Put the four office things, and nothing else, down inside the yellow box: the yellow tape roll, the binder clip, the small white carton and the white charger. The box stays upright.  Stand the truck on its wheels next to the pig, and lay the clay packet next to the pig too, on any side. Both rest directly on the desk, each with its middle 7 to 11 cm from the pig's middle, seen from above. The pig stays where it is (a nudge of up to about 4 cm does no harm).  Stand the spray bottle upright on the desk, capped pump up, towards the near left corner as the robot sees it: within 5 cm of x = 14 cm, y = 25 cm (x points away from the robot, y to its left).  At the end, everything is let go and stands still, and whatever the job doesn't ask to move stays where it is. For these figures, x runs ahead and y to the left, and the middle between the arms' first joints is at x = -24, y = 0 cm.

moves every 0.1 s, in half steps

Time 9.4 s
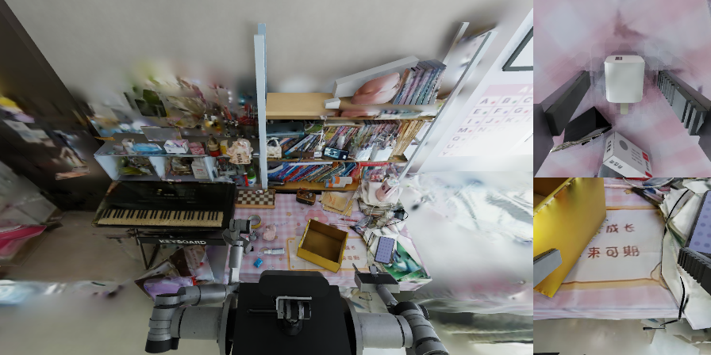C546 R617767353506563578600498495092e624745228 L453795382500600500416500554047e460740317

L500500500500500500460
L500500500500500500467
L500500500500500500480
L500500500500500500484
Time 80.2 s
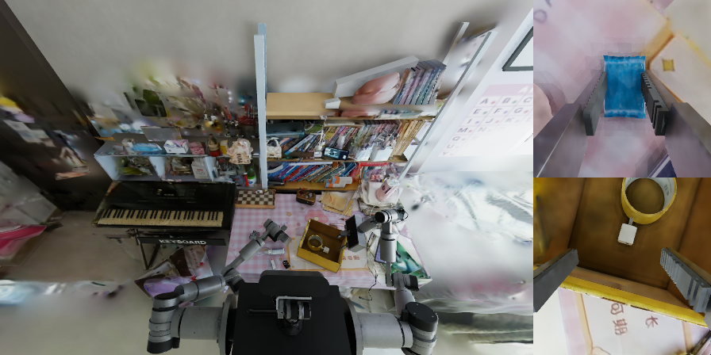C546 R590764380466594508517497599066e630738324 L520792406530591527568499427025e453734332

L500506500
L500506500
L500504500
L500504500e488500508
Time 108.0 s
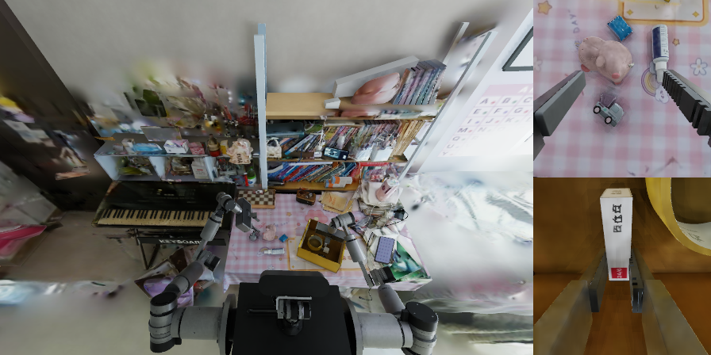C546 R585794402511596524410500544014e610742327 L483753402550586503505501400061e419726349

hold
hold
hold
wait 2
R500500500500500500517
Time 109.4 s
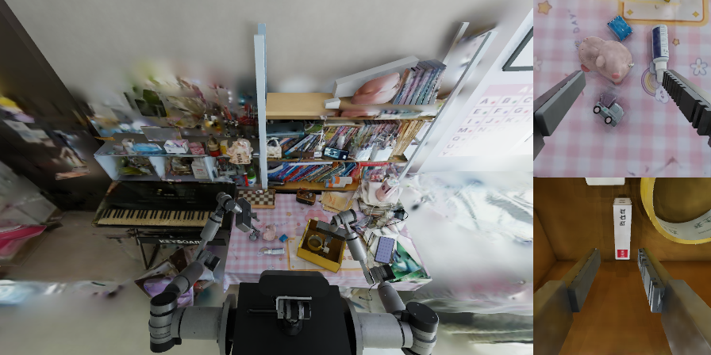C546 R584782398511597524411499546030e610739330 L483753402550586503505501400061e419726349

R488408480506528515500
R491414482505532517500
R493422486505532517500
R497458495504518508500e481492508
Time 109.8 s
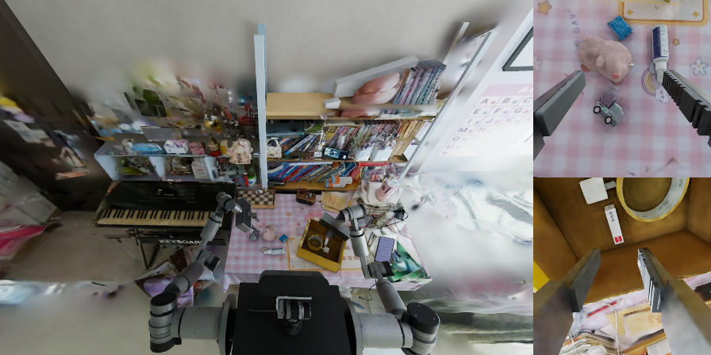C546 R582764395505597526424487564030e607736333 L483753402550586503505501400061e419726349

R498490499e486502499
hold
hold
hold
L508522494e503514490
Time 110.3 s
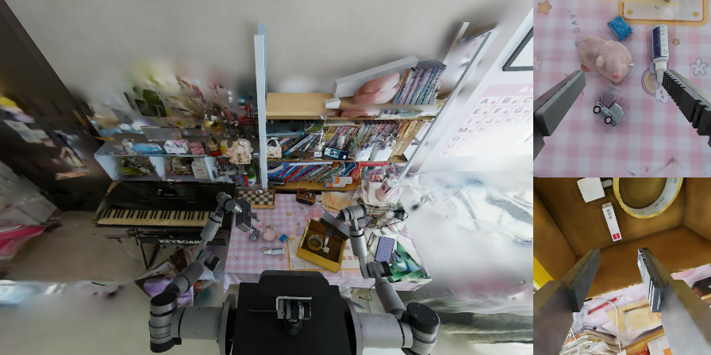C546 R581763395505596526425487565030e606735333 L484754401550586503505501400061e420727347

L534574471500498503500e512548466
L564622441e524578439
L580634418e529588420
L578614417498502499500e529574420
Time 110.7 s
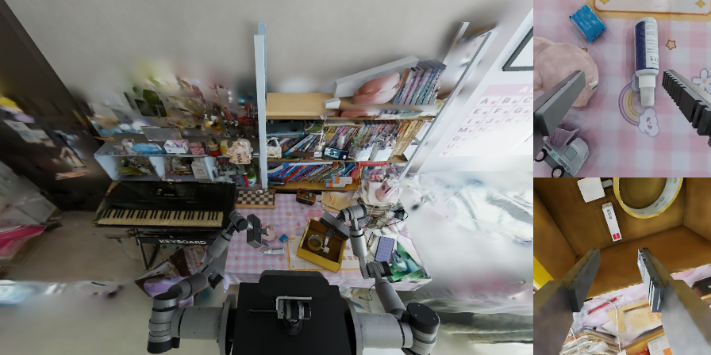C546 R581763395505596526425487565030e606735333 L495775391549587503506501400061e423740337

L554570441500502497500e520546444
L520526472e506520474
L502504494
hold
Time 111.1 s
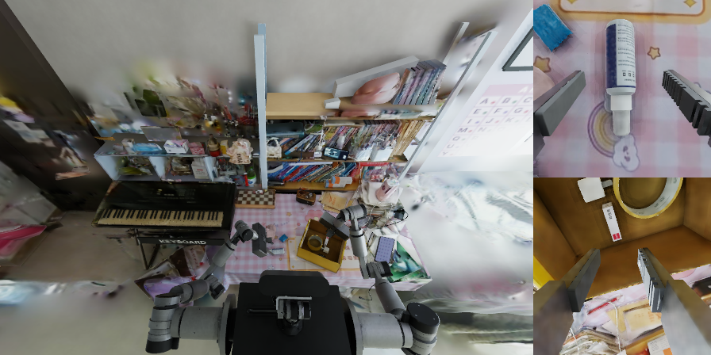C546 R581763395505596526425487565030e606735333 L502784382551586502505500400061e426746329

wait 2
L502502501
L502502501
L507510501
L512516502
L512516502
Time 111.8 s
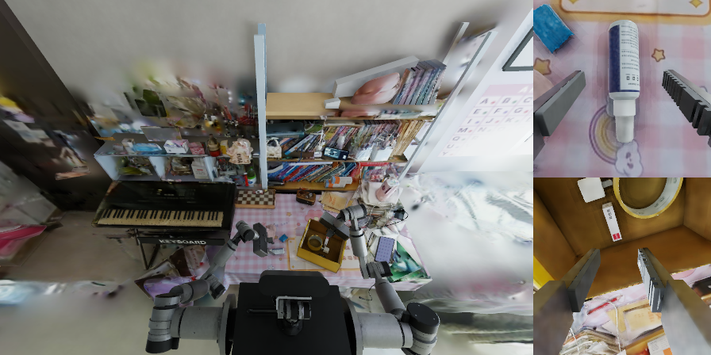C546 R581763395505596526425487565030e606735333 L504786383551586503505501400061e427746329

L510514500
L509514502
L509512502
L507510501
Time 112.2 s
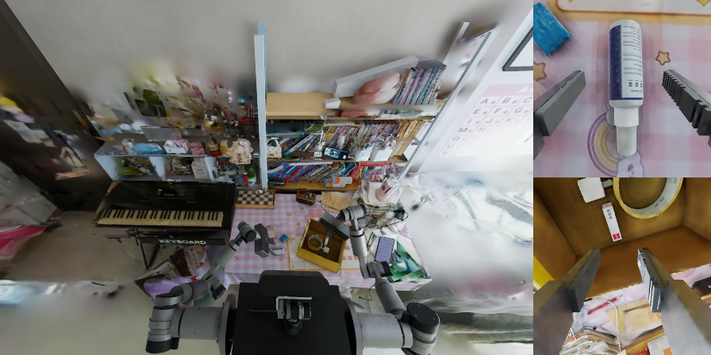C546 R581763395505596526425487565030e606735333 L505789384551586503505501400061e428746329

L507510501
L506510502
L504508501
L506506499
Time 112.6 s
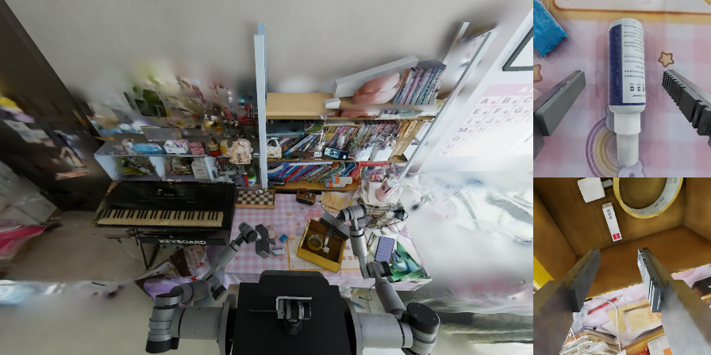C546 R581763395505596526425487565030e606735333 L506790384551586503505501400061e428746329

L506506499
L504506501
L504506501
L504506501
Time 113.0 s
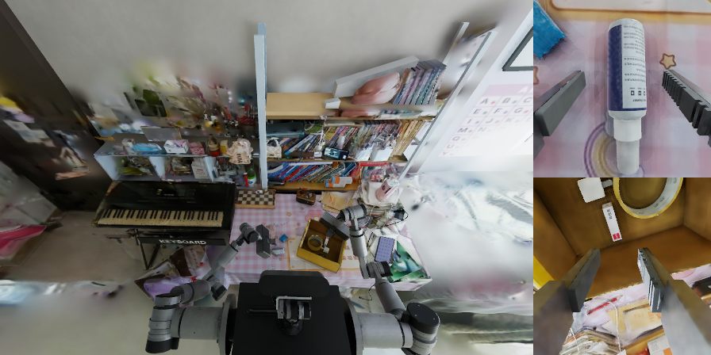C546 R581763395505596526425487565030e606735333 L507792384551586503505501400061e429746329

L504504501
L503504500
L502504501
L503504500
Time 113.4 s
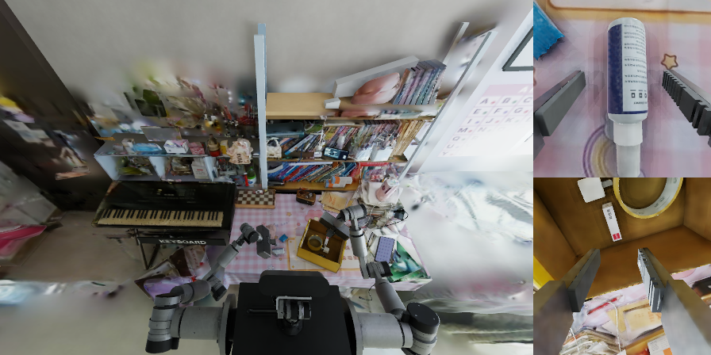C546 R581763395505596526425487565030e606735333 L508792384551586503505501400061e429746328

L504504501
L504506501
L503506500
L502504501
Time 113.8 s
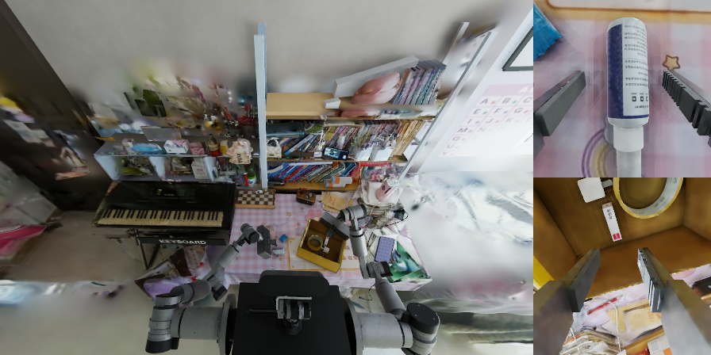C546 R581763395505596526425487565030e606735333 L508793384551586503505500400061e429747328

L504504501
L504504501
hold
hold
